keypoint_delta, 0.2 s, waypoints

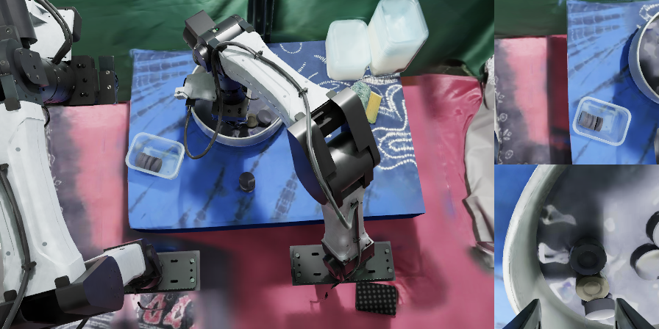R -35 769 355, 2 100 -2, 12 1 99, 46. L -266 563 311, -1 89 46, 100 -1 3, 98. Camera 869, -1 95 30, 100 1 0

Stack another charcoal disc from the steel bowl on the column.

R502499504497500496498500505 L500500500500499500500499500
